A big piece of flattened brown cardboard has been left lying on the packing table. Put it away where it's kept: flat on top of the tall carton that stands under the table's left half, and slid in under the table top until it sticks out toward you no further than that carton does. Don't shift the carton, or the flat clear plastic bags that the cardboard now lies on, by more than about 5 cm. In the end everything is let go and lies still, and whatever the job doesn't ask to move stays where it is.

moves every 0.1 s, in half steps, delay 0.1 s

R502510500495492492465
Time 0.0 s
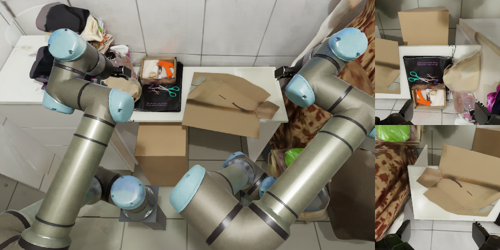C560 R590656392502588547400501502088 L428655397504588548400502506088

R502520498493484485465
R506538495485470471466
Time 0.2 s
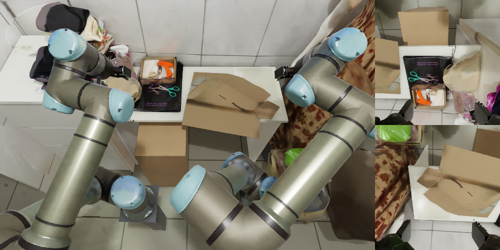C560 R590657392504589546400505498071 L428655397504588548400502506088

R508548495480462464482
R512560495473452452500
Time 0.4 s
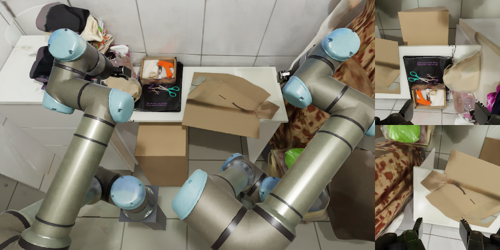C560 R590660392507590543401513490054 L428655397504588548400502506088

R514566495471448449500
R514568495469446447500
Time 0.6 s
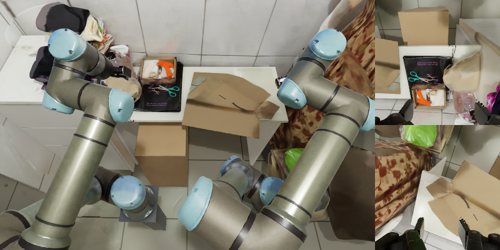C560 R592667391517592535409529469053 L428655397504588548400502506088

R514564495467446449500
R510560495465446449500
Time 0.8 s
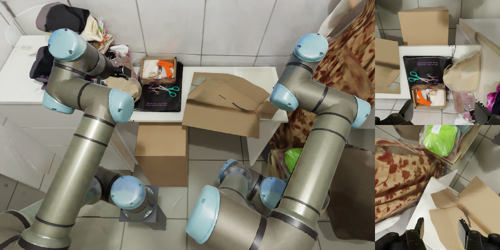C560 R593673391527591530422539451053 L428655397504588548400502506088

R510556495465446447500
R504552498465446447500
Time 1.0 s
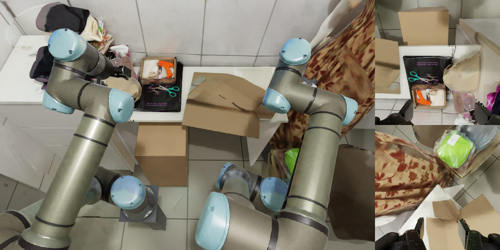C560 R594678390537589525438544435053 L428655397504588548400502506088

R500548498465446447500
R492544499465446449500
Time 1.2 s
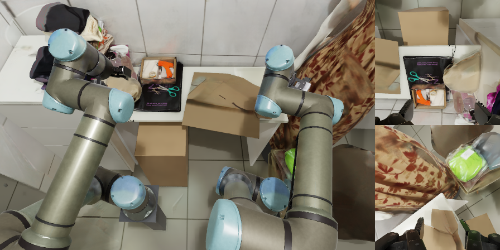C560 R594681390545586524453545424053 L428655397504588548400502506088

R488538499465446449500
R480532498465448449500
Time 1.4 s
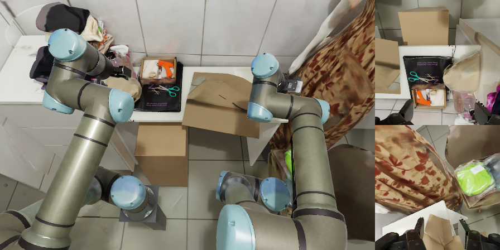C560 R593686390557579523479541411053 L428655397504588548400502506088

R476528498465448447500
R466524497465448447500
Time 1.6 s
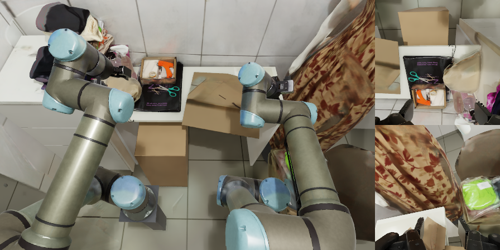C560 R591688390565571525500532405053 L428655397504588548400502506088

R461520496463446447500
R453516492463448447500
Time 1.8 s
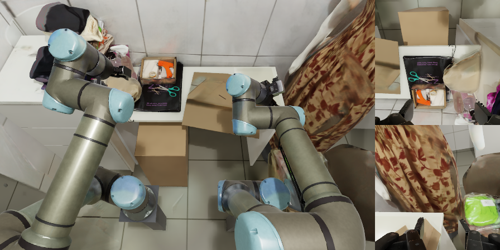C560 R588690390572563529521520404053 L428655397504588548400502506088

R449516489463448447500
R442516483463452445500
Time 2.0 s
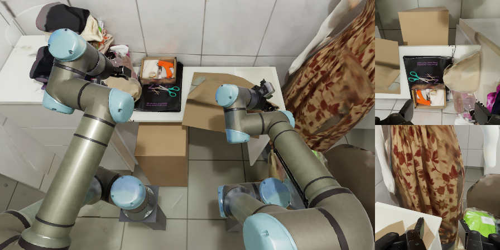C560 R583691389577554534538504408053 L428655397504588548400502506088

R440516480463452445500
R435520474462454443500
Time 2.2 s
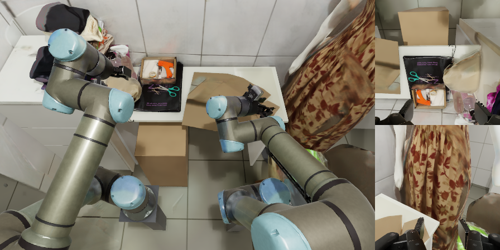C560 R578693387580545540551486415053 L428655397504588548400502506088

R433522472462456443500
R430528466462458439500
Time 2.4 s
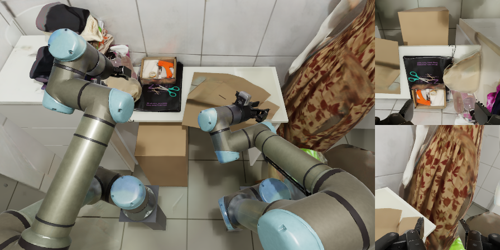C560 R572695384581536547558466426053 L428655397504588548400502506088

R430530464462460439500
R430540462462462437500
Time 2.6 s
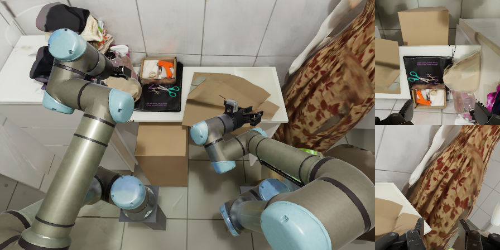C560 R566697381580526554558447439053 L428655397504588548400502506088

R430546464462464437500
R428560465461466433500
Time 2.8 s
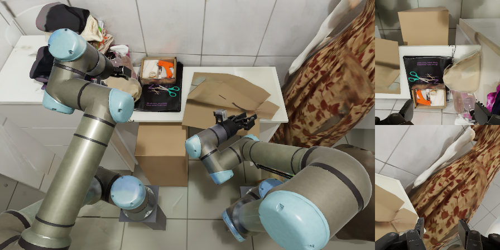C560 R559701378578517560552430452053 L428655397504588548400502506088

R428568465463466433500
R430584466467466433500
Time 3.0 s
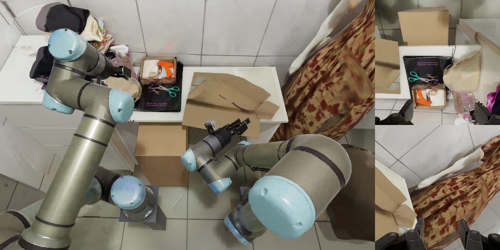C560 R553707375574509567540415466053 L428655397504588548400502506088

R435596468467466433500
R443612469471468430500
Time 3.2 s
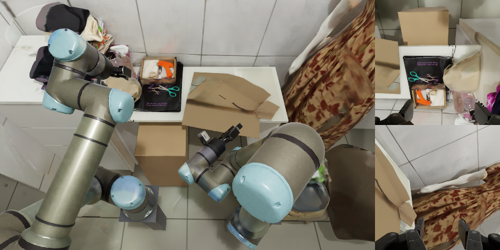C560 R547715372568501574524405479053 L428655397504588548400502506088

R449620471475466428500
R470636485482464433500
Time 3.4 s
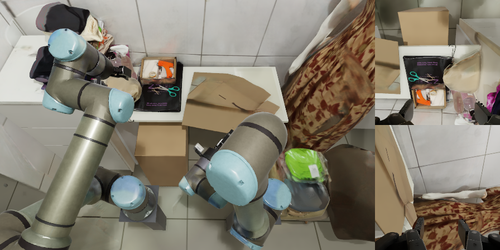C560 R543723370562495579509401487053 L428655397504588548400502506088

R484644498486462441500
R506628526491466473500
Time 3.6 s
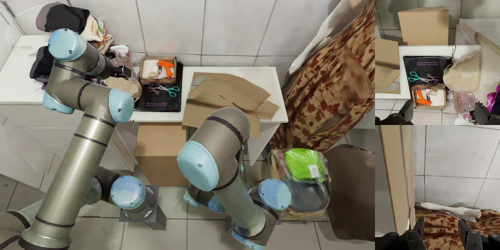C560 R540738369547487587486401493053 L428655397504588548400502506088

R516608545495472494500
R523566556500482518500
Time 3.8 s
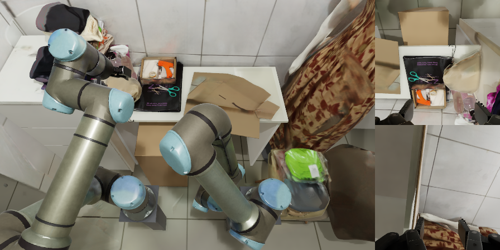C560 R541748372538487592483402493053 L428655397504588548400502506088

R523548552500488522500
R518522540502494522500
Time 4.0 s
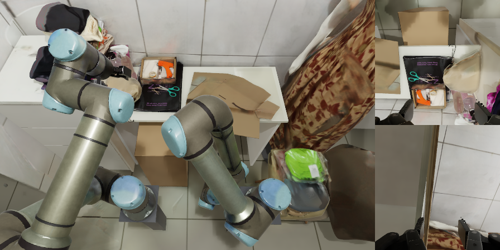C560 R543753376535488593487401492053 L428655397504588548400502506088

R515516531500496518500
R507506515501498508500
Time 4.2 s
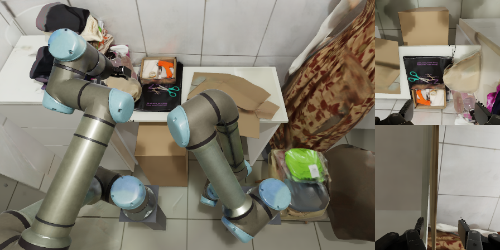C560 R545755380534491594495400492053 L428655397504588548400502506088

R503504508
hold
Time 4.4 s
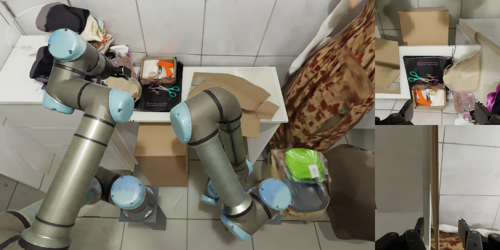C560 R545755381534491594497400492053 L428655397504588548400502506088

hold
hold
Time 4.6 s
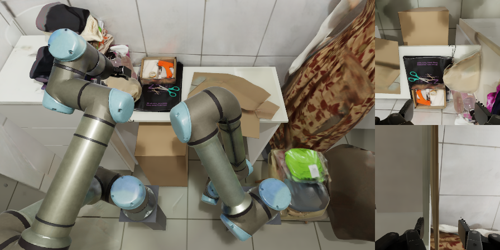C560 R545755381534491594497400492053 L428655397504588548400502506088

R508502521500500500484
R516502543500500502484
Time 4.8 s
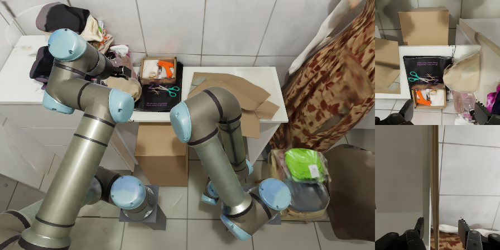C560 R545755382534491594497400492052 L428655397504588548400502506088

R527504568500500502485
R528502578
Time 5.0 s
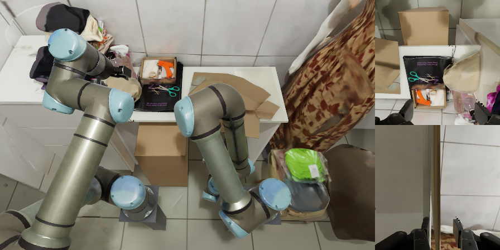C560 R547756387534491594497400492037 L428655397504588548400502506088

R527500572
R520498558
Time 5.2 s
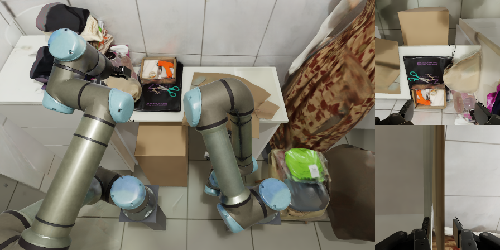C560 R550756394534492594497400492037 L428655397504588548400502506088

R513500535
R508498525
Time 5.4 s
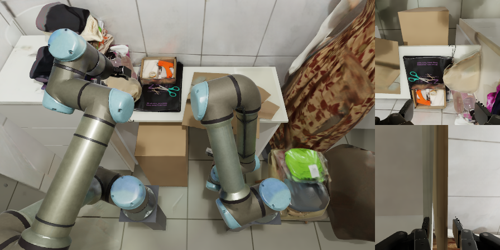C560 R551756398534492594497400492037 L428655397504588548400502506088

R505498512
R503498506
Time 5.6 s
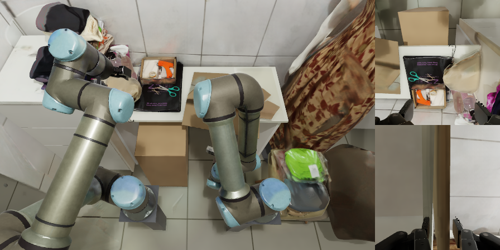C560 R552756399534492594497400492037 L428655397504588548400502506088

hold
hold
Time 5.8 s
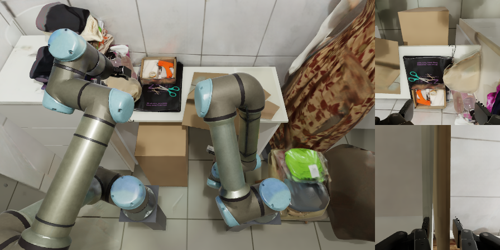C560 R552756400534491594497400492037 L428655397504588548400502506088

hold
R500500500500500500463
R500500500500500500463
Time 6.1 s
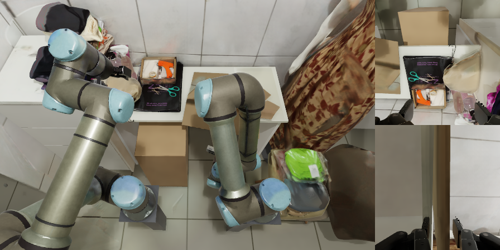C560 R552756400534491594497400492036 L428655397504588548400502506088

R500500500500500500464
R500500500500500500480
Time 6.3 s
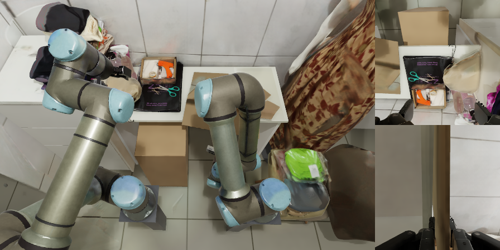C560 R552756400534491594497400492013 L428655397504588548400502506088

R500498500500500500488
R500498500500500500488
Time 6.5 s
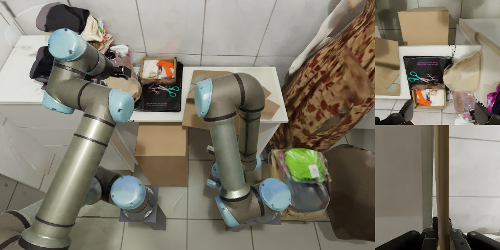C560 R552756400534491594497400492012 L428655397504588548400502506088

R500498500500500500488
hold
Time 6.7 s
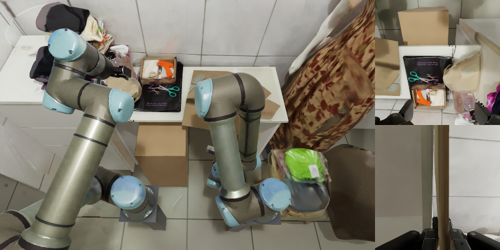C560 R552756399534491594497400492012 L428655397504588548400502506088

R498492500
R498484500
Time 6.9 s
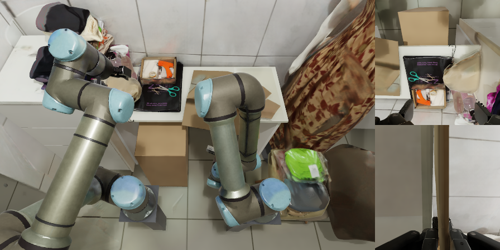C560 R552756400534491594497400492012 L428655397504588548400502506088

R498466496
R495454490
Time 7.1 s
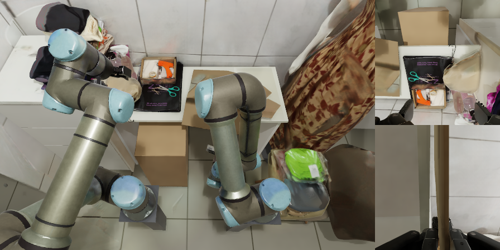C560 R552754399534492594497400492012 L428655397504588548400502506088

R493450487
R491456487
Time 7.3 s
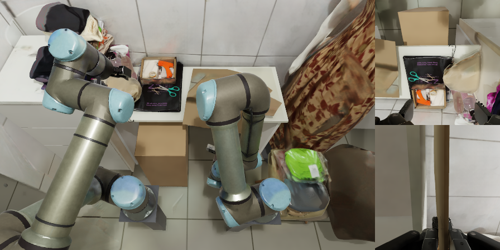C560 R551749398534491594498400492011 L428655397504588548400502506088

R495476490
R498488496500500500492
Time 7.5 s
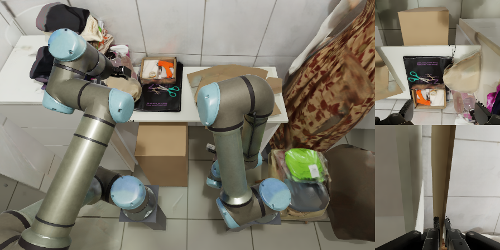C560 R551745397534491594498400491002 L428655397504588548400502506088

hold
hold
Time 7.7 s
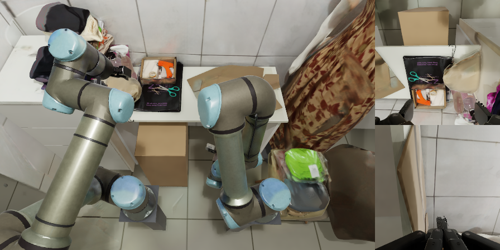C560 R551745397534491594498400492000 L428655397504588548400502506088

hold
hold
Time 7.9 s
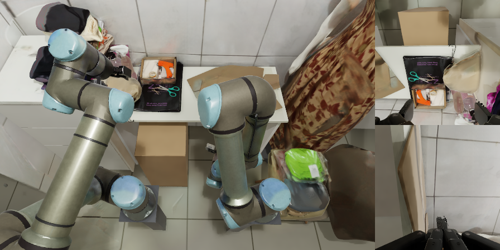C560 R551745397534491594498400492000 L428655397504588548400502506088

R497510490500500500540
R494518480500500500540
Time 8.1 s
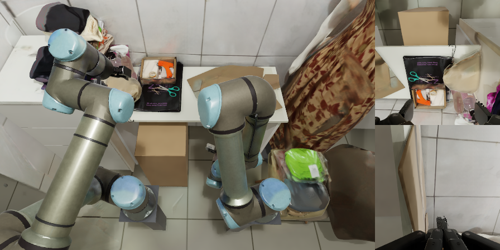C560 R551745397534491594498400492001 L428655397504588548400502506088

R489534471500500498540
R485540471500498498529
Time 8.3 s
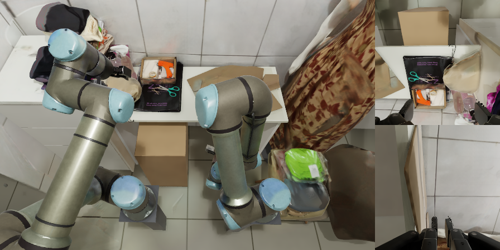C560 R550748395534491594498400491026 L428655397504588548400502506088

R479546488500492498517
R474544506502484498500
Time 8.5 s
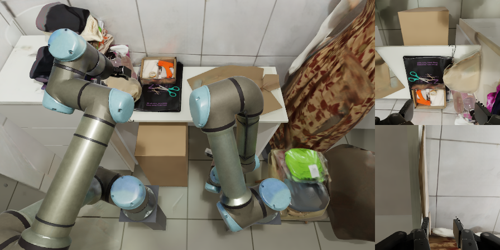C560 R549751393533491594497400491040 L428655397504588548400502506088

R473534531502478498500
R474524543500474498500
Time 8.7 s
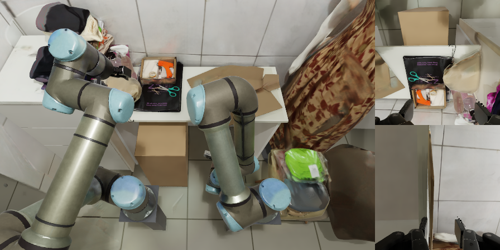C560 R546756394526490596497401490043 L428655397504588548400502506088

R475510553500474500500
R477506552500474500500
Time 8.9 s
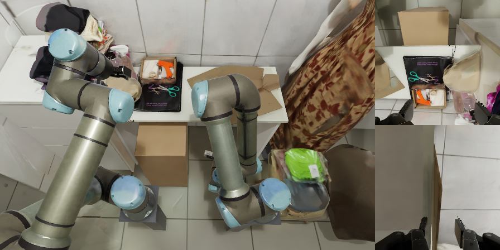C560 R543757399518490598497400490043 L428655397504588548400502506088

R482502544500478500500
R486502538500482500500
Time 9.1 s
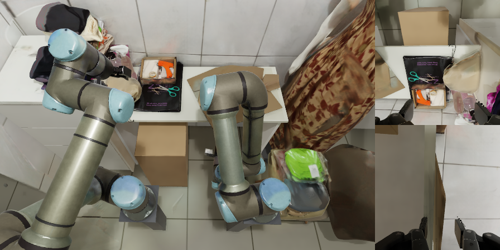C560 R542757403512490599498401490043 L428655397504588548400502506088

R490502523500490500500
R494500517500494500500
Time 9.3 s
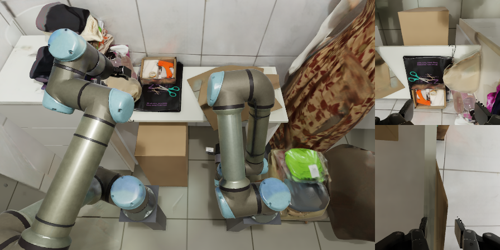C560 R541757406506490599498401490043 L428655397504588548400502506088

R497500508
R498500504
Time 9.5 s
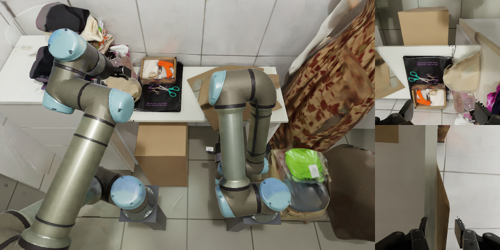C560 R540757407505490599498400490043 L428655397504588548400502506088

hold
hold
